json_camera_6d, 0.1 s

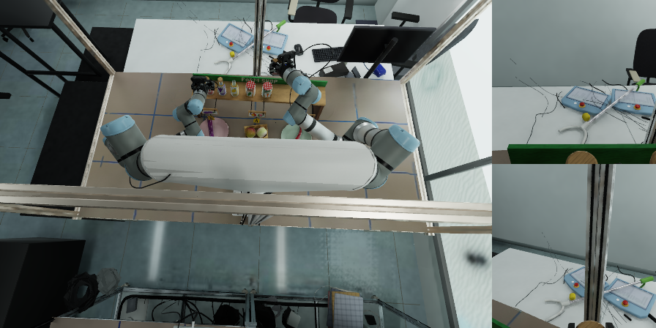R 161 -568 1208, -32 -68 65, 93 -34 10, 31. L -252 -525 1372, 7 -74 66, 100 6 -3, 62. Camera 1540, -1 -29 -96
{"right": {"position": [0.161, -0.568, 1.208], "rotation": [-0.157, -0.643, -0.750, 0.934, -0.343, 0.098], "gripper": 0.031}, "left": {"position": [-0.252, -0.525, 1.372], "rotation": [0.019, -0.665, -0.747, 0.997, 0.064, -0.032], "gripper": 0.062}}

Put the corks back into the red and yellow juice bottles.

{"right": {"position": [0.161, -0.568, 1.208], "rotation": [-0.157, -0.643, -0.750, 0.934, -0.343, 0.098], "gripper": 0.018}, "left": {"position": [-0.271, -0.456, 1.394], "rotation": [0.028, -0.603, -0.798, 0.993, 0.110, -0.049], "gripper": 0.062}}
